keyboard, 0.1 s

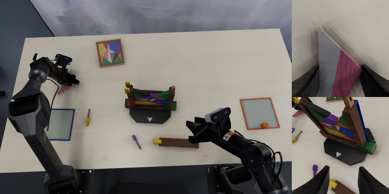R 158 682 178, -56 63 55, 83 37 42, 33. L -382 892 449, 10 97 23, 93 -1 -38, 47. Camera 907, -1 93 37, 100 1 0

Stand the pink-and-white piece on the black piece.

L> x45
